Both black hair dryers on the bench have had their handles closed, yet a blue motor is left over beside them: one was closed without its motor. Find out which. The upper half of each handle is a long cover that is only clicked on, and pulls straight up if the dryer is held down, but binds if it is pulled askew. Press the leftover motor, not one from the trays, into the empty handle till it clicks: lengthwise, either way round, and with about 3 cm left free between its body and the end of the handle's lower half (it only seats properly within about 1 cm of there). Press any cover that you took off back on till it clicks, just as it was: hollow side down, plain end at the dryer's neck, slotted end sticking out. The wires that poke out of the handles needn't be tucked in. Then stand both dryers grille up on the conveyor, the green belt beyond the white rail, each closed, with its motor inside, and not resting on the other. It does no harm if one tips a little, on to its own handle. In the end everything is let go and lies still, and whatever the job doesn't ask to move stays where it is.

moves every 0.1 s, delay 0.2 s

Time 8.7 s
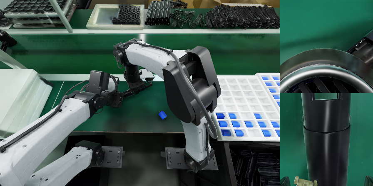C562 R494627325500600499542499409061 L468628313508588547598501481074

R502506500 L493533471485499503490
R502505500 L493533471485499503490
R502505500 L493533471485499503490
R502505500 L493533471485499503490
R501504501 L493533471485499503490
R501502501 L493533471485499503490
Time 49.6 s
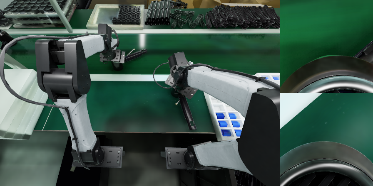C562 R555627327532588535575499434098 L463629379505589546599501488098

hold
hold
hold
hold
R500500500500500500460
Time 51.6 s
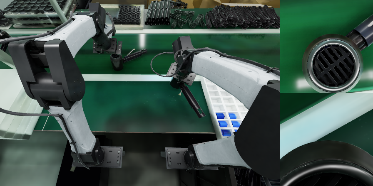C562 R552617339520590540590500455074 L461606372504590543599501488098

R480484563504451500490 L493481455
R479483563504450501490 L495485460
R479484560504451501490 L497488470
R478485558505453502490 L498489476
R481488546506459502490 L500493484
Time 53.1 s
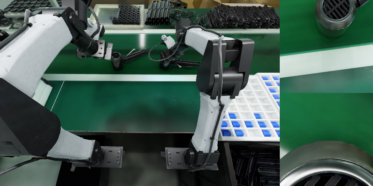C562 R540627378476590537584500553074 L457592350505588547599501487098

R498501500
R497501500
R497501500
R498501500
R498501500
R497501500
R497501500
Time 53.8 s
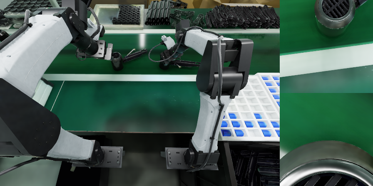C562 R540628379475589538584500554074 L457593350505589546599501487098

R497501500
R497501500
R497501500
R498501500
R499501500
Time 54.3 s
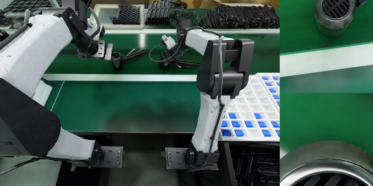C562 R540628379474589537584502555074 L457593350505589546599501487098

hold
hold
hold
R500501500500500500526
R500501500500500500526
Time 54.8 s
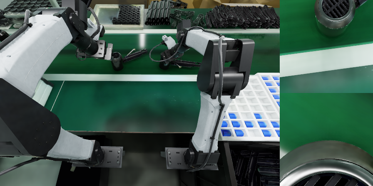C562 R540628379473589537584502555074 L457593350505589546599501487098

R500502500500501499520
R502501499
R502500498
R502500498
R503488498
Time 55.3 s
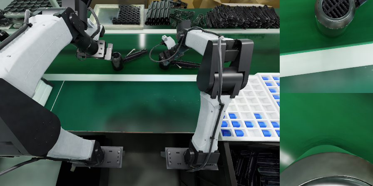C562 R540628379472588538583503555098 L457593350505589546599501487098

R503475499
R503451498
R504426504505501499500
R505414497508501499500
R507409488510500499500
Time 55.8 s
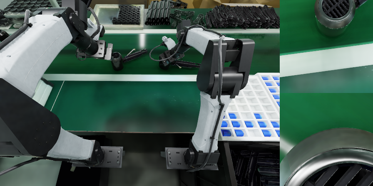C562 R540626375473591530584506555098 L457593350505589546599501487098

R508421471510500499500
R507433463510500499500
R507451458507500500500
R508465462505501500500
R507476471504501500500
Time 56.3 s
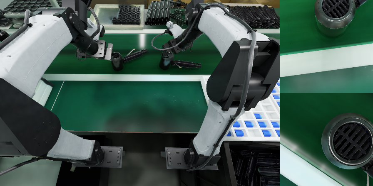C562 R541602365473590534583504555098 L457593350505589546599501487098

R506479478504500500500
R505480488504500500500
R504481494504500500500
R504483496504500500500
R503484496504500500500
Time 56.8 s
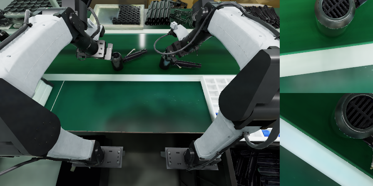C562 R542598356474590535584503555098 L457593350505589546599501487098

R503484496504500500500
R503484496504500500500
R503485497504500500500
R502491498
R500498499
R499502499
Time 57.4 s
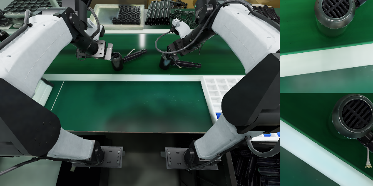C562 R543594355474589538584501555098 L457593350505589546599501487098

R499502499
hold
hold
hold
hold
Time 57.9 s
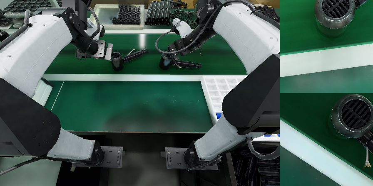C562 R543594355474589538584501555098 L457593350505589546599501487098

hold
hold
hold
hold
hold
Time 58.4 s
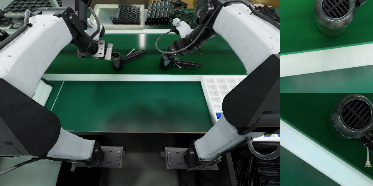C562 R543594355474589538583501555098 L457593350505589546599501487098

hold
hold
hold
hold
hold
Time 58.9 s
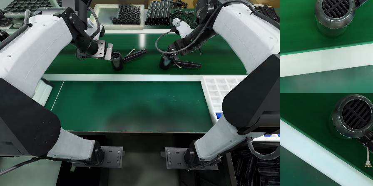C562 R543594355474589538583501555098 L457593349505589546599501487098

done
